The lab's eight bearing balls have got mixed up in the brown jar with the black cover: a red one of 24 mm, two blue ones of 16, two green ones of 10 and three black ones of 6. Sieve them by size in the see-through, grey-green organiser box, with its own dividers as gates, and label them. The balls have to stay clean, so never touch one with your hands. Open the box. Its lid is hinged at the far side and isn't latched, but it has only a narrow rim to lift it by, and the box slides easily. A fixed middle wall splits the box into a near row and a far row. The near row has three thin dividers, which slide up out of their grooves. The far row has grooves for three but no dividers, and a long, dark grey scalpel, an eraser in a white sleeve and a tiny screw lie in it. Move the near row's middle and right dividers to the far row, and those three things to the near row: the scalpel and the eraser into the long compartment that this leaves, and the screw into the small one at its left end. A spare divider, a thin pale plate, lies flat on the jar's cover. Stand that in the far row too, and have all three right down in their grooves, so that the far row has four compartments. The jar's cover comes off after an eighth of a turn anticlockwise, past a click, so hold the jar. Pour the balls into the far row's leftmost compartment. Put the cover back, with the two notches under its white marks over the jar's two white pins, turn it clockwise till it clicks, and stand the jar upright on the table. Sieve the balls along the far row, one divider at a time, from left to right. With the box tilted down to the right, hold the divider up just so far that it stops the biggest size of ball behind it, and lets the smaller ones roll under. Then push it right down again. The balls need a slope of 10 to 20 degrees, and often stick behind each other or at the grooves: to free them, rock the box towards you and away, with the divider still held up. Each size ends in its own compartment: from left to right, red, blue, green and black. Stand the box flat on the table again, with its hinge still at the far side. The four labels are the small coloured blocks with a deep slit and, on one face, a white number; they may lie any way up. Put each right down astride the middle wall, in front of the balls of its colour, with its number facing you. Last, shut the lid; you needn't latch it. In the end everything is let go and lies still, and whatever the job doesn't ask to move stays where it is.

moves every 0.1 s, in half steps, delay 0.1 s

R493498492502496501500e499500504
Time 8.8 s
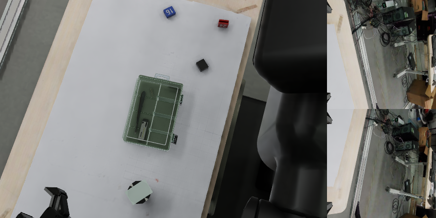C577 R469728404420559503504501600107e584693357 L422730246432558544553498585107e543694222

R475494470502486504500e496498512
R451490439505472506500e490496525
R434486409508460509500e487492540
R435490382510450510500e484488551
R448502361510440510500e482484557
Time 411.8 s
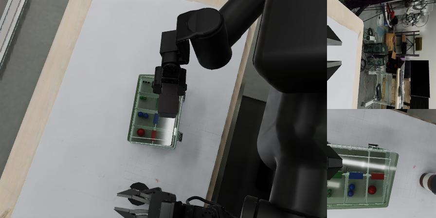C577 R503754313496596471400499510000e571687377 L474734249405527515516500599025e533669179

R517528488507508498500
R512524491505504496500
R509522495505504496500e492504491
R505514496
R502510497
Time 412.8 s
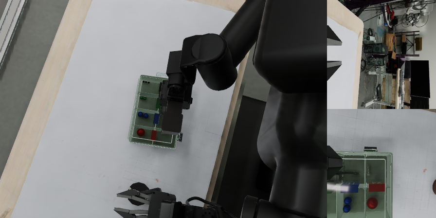C577 R507763309497598479401500515000e570690370 L474734249405527515516500599025e533669179

R502504501 Le511500499
R502504501 L504500501
R502504501 L505500504
R502504501 L505500504
R503504502 L503500502
R503504502 L503500502
R503504502 L503500502
R503504502 L503502502
R503504502 L503502502
R503504502
R503504502
R503504502
R503504502
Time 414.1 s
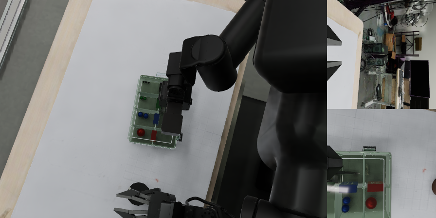C577 R507764309496598479401499515000e569689371 L473734249405527515516500599025e534669179

R503504502
R503504502
R504464508501500498540
R506424515501500498540
R504428534500500503540
R513456553499500502521
R518470559500500500509
R518470559
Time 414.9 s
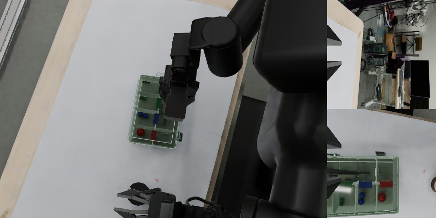C577 R509751317497598480401500515048e571686379 L474734249405527515515500599025e534669179

R519472560
R516476555
R509484535
R508486526
R509486527
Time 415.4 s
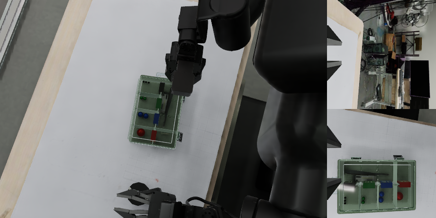C577 R513746329497598480401500515049e577679389 L474734249405527515515500599025e534669179

R508486529
R506488525
R505490519
R505492516
R505492514
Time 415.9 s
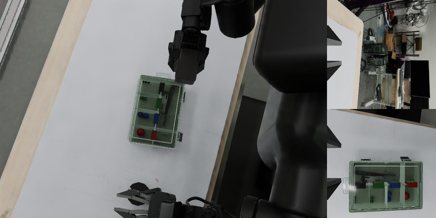C577 R515743335497598480401500515049e580675394 L474734249405527515515500599025e534669179

R505492514
R503492512
R503494512
R502496507
hold
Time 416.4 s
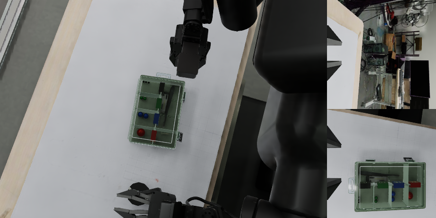C577 R516742338497598480401500515049e582673396 L474734249405527515515500599025e534669179

hold
hold
hold
hold
hold
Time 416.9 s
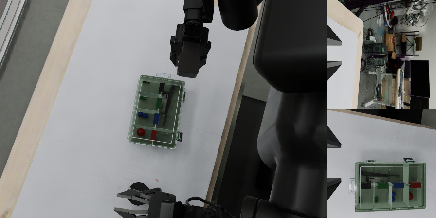C577 R516742338497598480401500515049e582673396 L474734249405527515515500599025e534669179

hold
hold
hold
hold
hold
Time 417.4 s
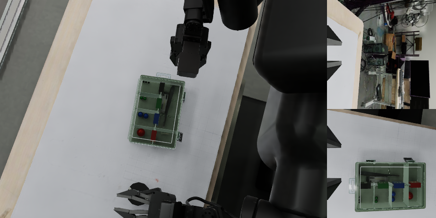C577 R516742338497598480401500515049e582673396 L474734249405527515515500599025e534669179

hold
hold
hold
hold
hold
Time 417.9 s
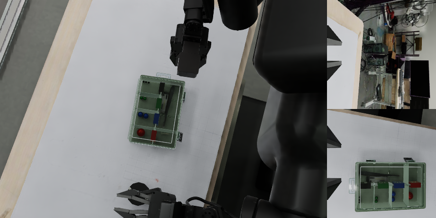C577 R516742338497598480401500515049e582673396 L474734249405527515515500599025e534669179

done
